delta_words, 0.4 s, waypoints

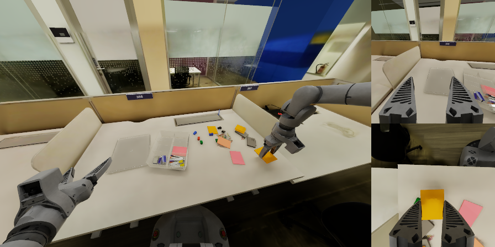R 506 554 390, 13 99 6, -95 14 -26, 71. L -385 397 228, -33 39 86, 93 0 36, 119. Base. Camera 631, 0 62 78, 100 0 0

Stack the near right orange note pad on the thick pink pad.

R left 120 up 27 away 18 tipaway 2 cw 25 tipleft 3 close 10 L right 0 close 1 B500500500
